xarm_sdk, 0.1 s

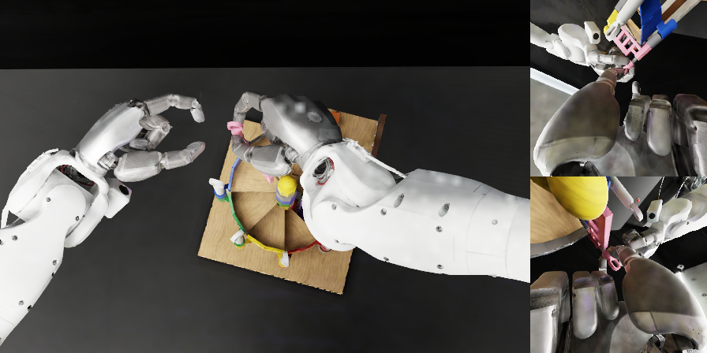R 489 78 232, 8 68 -73, -98 17 5, 11, tips -44 -85 192, -42 -103 193, -26 -77 96, -8 -80 90, 10 -86 79. L 483 131 241, 5 -96 -28, 100 6 -1, 29, tips -47 77 194, -46 113 194, -25 79 99, -6 81 93, 14 87 84. Camera 260 33 1030, 20 0 -98, 2 -100 0
right.set_servo_cartesian([488.6, 78.5, 232.3, 176.2, 43.1, -102.6])
right.set_gripper_position(98)
right.move_thumb(-44.4, -84.9, 191.7)
right.move_index(-42.4, -103.3, 192.8)
right.move_middle(-26.4, -77.1, 95.7)
right.move_ring(-8.2, -80.0, 90.3)
right.move_little(10.0, -86.2, 79.2)
left.set_servo_cartesian([482.6, 130.7, 241.0, -177.1, 74.0, 96.1])
left.set_gripper_position(251)
left.move_thumb(-47.5, 76.7, 193.6)
left.move_index(-45.6, 113.0, 193.9)
left.move_middle(-24.8, 79.5, 98.5)
left.move_ring(-5.6, 81.1, 93.1)
left.move_little(13.8, 86.8, 83.6)

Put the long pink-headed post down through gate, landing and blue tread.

right.set_servo_cartesian([487.7, 77.4, 226.4, 176.1, 43.0, -102.7])
right.set_gripper_position(0)
right.move_thumb(-44.4, -84.8, 191.8)
right.move_index(-42.3, -103.2, 192.7)
right.move_ring(-8.3, -80.1, 90.2)
right.move_little(9.9, -86.3, 79.0)
left.set_servo_cartesian([482.6, 130.5, 241.2, -177.0, 73.9, 96.3])
left.set_gripper_position(270)
left.move_thumb(-47.4, 77.0, 193.5)
left.move_index(-45.5, 112.6, 193.8)
left.move_middle(-24.8, 79.4, 98.6)
